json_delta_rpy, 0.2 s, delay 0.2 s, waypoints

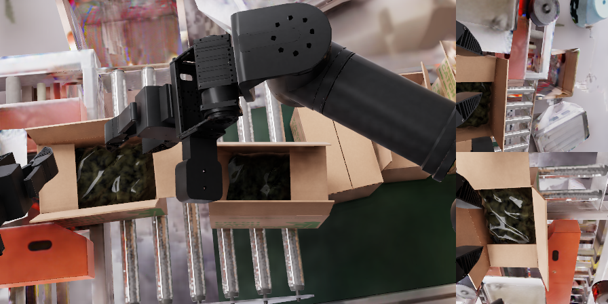R 475 108 349, 4 54 -84, 6 84 54, 46. L 464 241 382, 54 -18 -82, -7 -98 17, 45. Camera 200 19 1209, 27 -5 -96, -18 -98 0

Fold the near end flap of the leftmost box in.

{"right": {"position": {"x": -23.5, "y": -17.2, "z": -2.9}, "rotation": {"roll": -5.0, "pitch": 0.2, "yaw": -0.1}, "grip": 0.53}, "left": {"position": {"x": 0.9, "y": -0.5, "z": 0.7}, "rotation": {"roll": -0.3, "pitch": 0.0, "yaw": 0.0}, "grip": 0.47}}
